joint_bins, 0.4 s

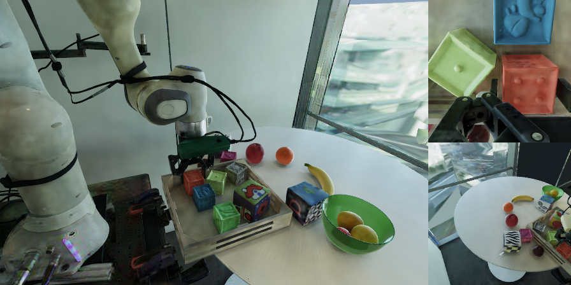R joints 25 -6 -13 -167 -3 162 -76, 329 74 50, 0 0 -100, -100 -4 0, 69. Camera 188 -454 480, 33 82 -48, 93 -36 2

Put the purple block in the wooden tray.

133 151 136 170 145 108 166 227
